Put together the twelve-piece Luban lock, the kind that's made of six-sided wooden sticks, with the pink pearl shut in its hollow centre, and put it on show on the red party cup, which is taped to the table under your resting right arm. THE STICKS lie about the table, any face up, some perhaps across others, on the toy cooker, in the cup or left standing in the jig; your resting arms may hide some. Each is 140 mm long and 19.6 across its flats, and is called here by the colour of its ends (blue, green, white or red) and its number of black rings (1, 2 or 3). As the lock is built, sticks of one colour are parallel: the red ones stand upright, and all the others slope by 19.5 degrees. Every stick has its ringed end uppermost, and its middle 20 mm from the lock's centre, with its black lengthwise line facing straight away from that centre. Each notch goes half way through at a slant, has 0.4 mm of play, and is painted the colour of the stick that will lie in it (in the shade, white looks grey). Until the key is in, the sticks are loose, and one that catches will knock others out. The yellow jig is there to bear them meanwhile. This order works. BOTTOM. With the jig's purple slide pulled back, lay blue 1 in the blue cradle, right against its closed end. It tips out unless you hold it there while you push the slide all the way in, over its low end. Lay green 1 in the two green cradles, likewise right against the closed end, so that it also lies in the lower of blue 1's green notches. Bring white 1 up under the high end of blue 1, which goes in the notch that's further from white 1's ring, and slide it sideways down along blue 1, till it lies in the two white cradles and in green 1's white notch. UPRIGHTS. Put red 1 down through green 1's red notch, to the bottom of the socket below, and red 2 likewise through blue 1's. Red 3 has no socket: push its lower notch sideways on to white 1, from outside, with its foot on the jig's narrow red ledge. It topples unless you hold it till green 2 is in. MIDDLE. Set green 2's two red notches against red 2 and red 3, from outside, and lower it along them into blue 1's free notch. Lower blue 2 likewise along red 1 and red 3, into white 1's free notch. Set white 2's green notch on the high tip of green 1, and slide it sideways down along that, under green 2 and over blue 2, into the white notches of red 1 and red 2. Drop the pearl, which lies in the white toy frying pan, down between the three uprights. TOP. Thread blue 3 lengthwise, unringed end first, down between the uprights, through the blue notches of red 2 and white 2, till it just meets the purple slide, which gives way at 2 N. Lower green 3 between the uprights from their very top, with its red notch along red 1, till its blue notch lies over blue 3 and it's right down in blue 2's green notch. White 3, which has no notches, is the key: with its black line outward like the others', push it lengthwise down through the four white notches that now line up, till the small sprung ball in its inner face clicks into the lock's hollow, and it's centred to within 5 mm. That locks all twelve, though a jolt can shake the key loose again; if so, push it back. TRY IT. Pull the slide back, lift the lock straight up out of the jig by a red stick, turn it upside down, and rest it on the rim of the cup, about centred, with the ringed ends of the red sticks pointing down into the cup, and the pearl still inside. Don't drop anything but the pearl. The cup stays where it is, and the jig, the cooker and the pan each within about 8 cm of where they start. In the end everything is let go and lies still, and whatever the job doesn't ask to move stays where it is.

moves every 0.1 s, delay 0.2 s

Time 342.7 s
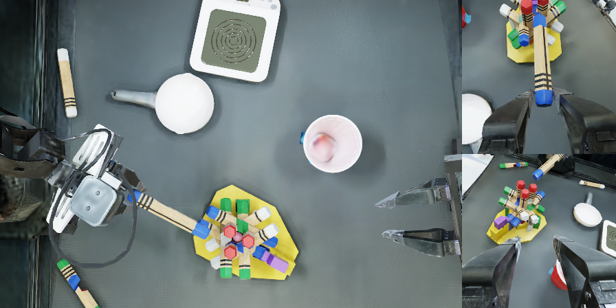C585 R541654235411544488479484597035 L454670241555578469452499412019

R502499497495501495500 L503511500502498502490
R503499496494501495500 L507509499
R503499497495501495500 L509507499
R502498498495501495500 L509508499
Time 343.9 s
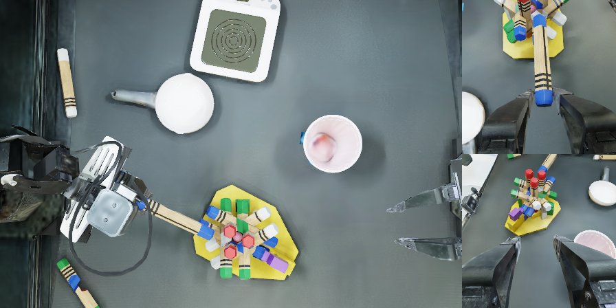C585 R545653233417553484482502598035 L455677239553580473454500411019

L503504503
L503504503
L502502502
hold
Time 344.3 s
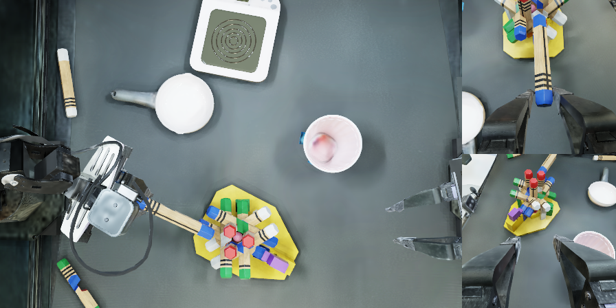C585 R544653233417554484482501598035 L455677239553580473454500411019

hold
hold
hold
hold
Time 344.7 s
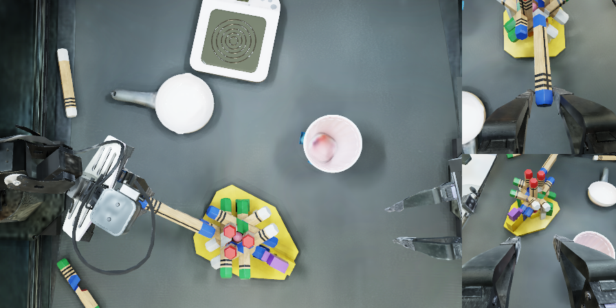C585 R544653233417554484482501598035 L455678239553581473454500411019

L504500498
L506501497
L505501497
L506500497
L508499497
L508499496
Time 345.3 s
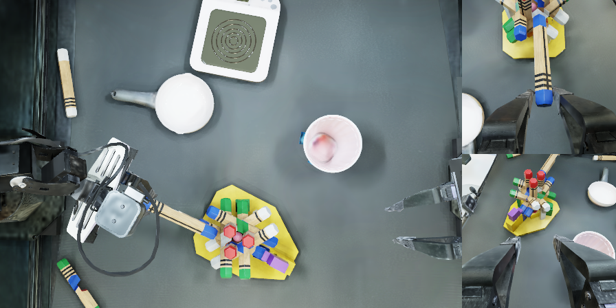C585 R544653233417554484482501598035 L456679239552581473454500411019

L506498498
L504497500
L503496500
L503496500
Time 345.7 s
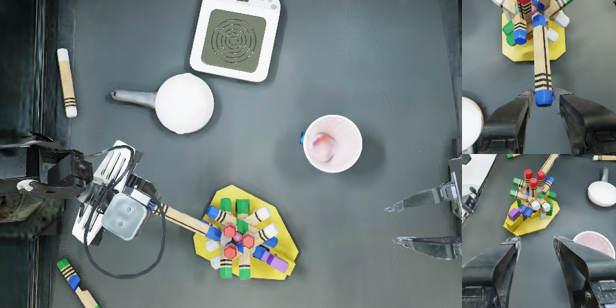C585 R544653233417554484482501598035 L458679238552581473454500411019

L502496500
L502497500
L501498500
hold
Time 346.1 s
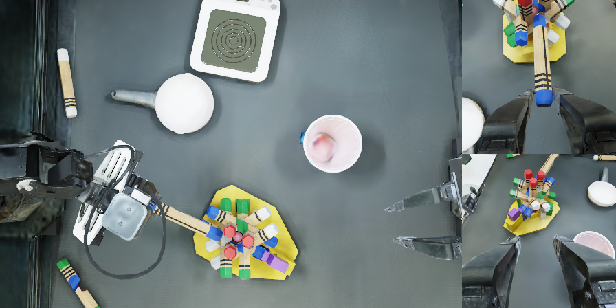C585 R544653233417554484482501598035 L458679238552581473454500411019

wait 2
L502501499
L504502498
L505503497
L506502497
L506502497
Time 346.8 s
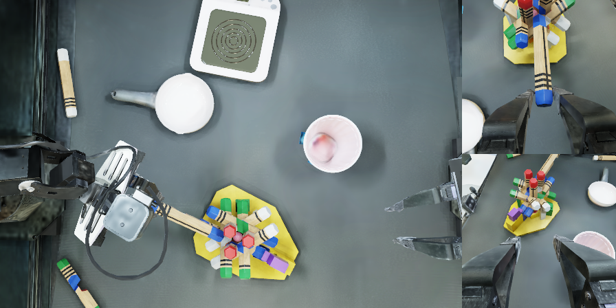C585 R544653233417554484482501598035 L459679237553581473454500411019

L506502497
L505503498
L506503497499501500490
L504502498
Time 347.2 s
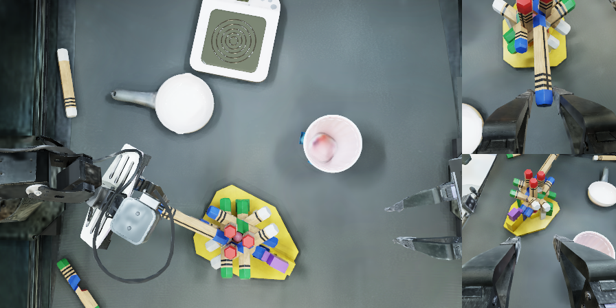C585 R544653233417554484482501598035 L461680236553581473454500411019

L502500500
hold
hold
hold
